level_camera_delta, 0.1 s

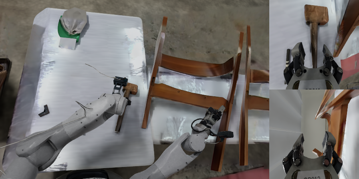R 610 751 315, 69 -8 72, 0 99 11, 66. L 123 876 371, 30 84 45, 95 -23 -21, 64. Camera 951, 19 88 44, 98 -21 0

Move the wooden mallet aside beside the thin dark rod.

R505499499501501502499 L503504502499499499501
